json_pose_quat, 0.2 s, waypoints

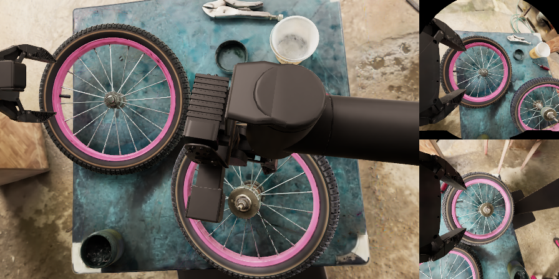R 340 -42 228, -22 -10 -97, 30 94 -17, 108. L 586 312 208, 10 -37 -92, -95 24 -20, 108. Camera 294 -57 854, 17 9 -98, -17 -98 -12
{"right": {"position": [0.340, -0.042, 0.228], "rotation": [0.103, -0.163, -0.979, 0.070], "gripper": 0.108}, "left": {"position": [0.586, 0.312, 0.208], "rotation": [0.071, 0.591, -0.783, 0.180], "gripper": 0.108}}

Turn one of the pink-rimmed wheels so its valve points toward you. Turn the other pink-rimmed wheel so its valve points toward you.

{"right": {"position": [0.341, -0.035, 0.225], "rotation": [0.102, -0.135, -0.981, 0.092]}, "left": {"position": [0.586, 0.315, 0.206], "rotation": [0.064, 0.574, -0.798, 0.172]}}
